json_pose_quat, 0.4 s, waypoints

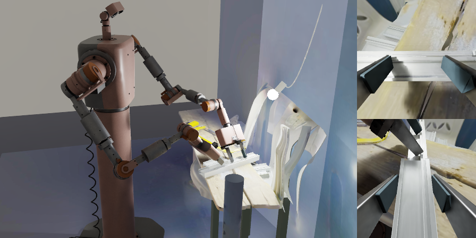R 531 -91 57, 54 45 -71, 64 -77 0, 49. L 634 -10 37, 37 -46 -81, -77 -63 0, 78. Camera 518 -1776 876, -10 93 -34, 99 10 0
{"right": {"position": [0.531, -0.091, 0.057], "rotation": [0.129, -0.870, -0.315, -0.356], "gripper": 0.049}, "left": {"position": [0.634, -0.010, 0.037], "rotation": [0.133, 0.859, -0.407, 0.280], "gripper": 0.078}}

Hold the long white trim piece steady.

{"right": {"position": [0.533, -0.094, 0.047], "rotation": [0.127, -0.870, -0.315, -0.356], "gripper": 0.006}, "left": {"gripper": 0.077}}
